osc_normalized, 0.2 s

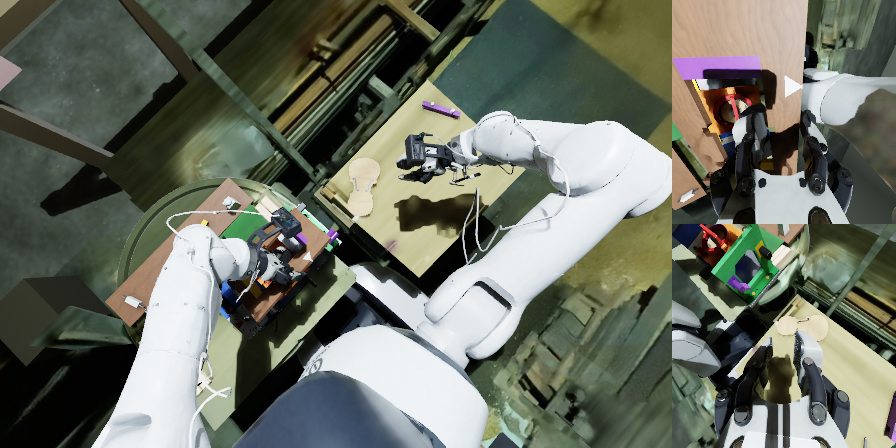R 258 -441 260, 47 62 -63, 68 -70 -19, 28. L 287 -69 337, -47 -29 -83, -87 -1 50, 46. Camera 231 -151 1132, 7 -8 -99, -73 -68 0

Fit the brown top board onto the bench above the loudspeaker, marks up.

[-0.036, -0.083, -0.042, -0.051, 0.016, -0.009, 0.53, 0.008, -0.011, -0.001, 0.004, -0.003, -0.007, 1.00]
